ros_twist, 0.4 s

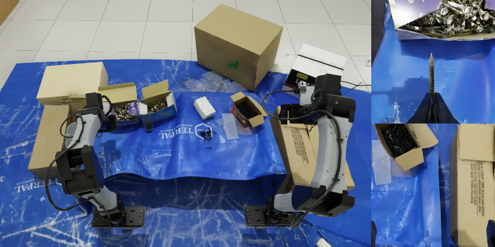R 282 -360 304, 48 0 -88, -2 -100 -1, 98. L 363 380 114, 39 6 -92, 14 -99 0, 3. Camera -185 32 988, 54 0 -84, 0 -100 -1

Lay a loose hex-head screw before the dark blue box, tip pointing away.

right_twist: {linear: {x: 0.000, y: 0.000, z: 0.000}, angular: {x: 0.00, y: 0.00, z: 0.00}}
right_gripper: {position: 0.098}
left_twist: {linear: {x: 0.013, y: 0.003, z: -0.126}, angular: {x: -0.02, y: 0.03, z: 0.01}}
left_gripper: {position: 0.000}
